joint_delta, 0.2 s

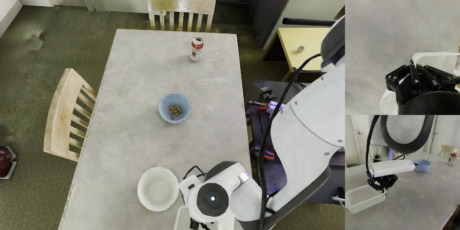R joints 37 33 2 -119 0 154 47, 461 375 44, 1 5 -100, 18 98 5, 4. Camera 540 395 852, 4 -45 -89, -100 -7 0

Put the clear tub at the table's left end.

R500521499524501497503539
